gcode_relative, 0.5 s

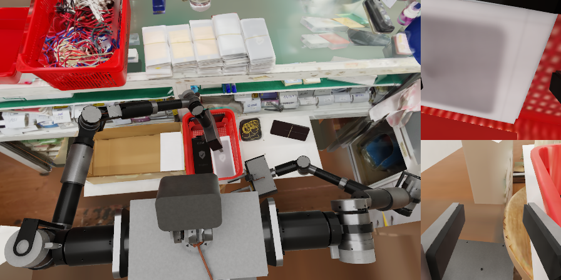R 202 -129 90, -21 95 -24, 98 19 -9, 38. L 421 -92 27, -9 -28 -95, 98 17 -15, 82. Camera -33 -34 1250, 36 -2 -93, -7 -100 -1

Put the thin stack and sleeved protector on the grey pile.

T2 G91 G1 X-0.1 Y0.0 Z-3.0
